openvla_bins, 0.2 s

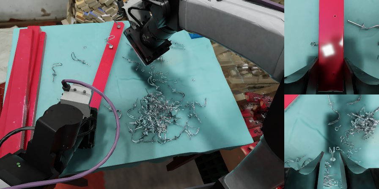R 11 -99 567, -34 11 93, 75 -57 34, 24. L -152 77 539, 10 -40 91, 98 20 -2, 39. Camera 549, 7 -45 -89

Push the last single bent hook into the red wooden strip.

137 137 129 110 139 114 71 128 128 128 128 128 128 100
